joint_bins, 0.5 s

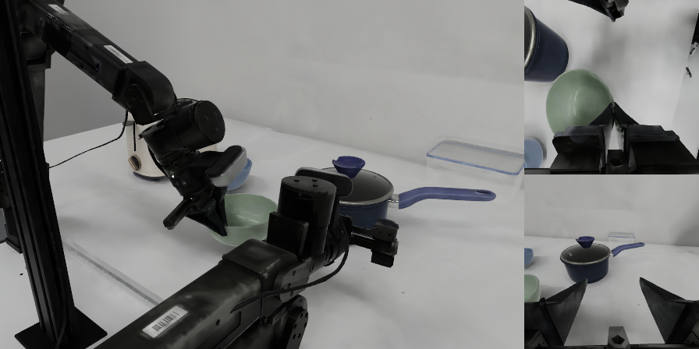R joints 4 -1 1 -10 -1 -4, 241 -285 113, 98 9 -19, 10 -99 4, 88. L joints -74 103 75 -37 -14 9, 149 -96 73, 30 -33 -90, -95 -21 -25, 3. Camera -300 -555 433, 71 59 -38, 64 -77 0

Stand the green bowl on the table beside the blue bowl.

128 128 128 128 128 128 255 134 127 130 125 129 129 0
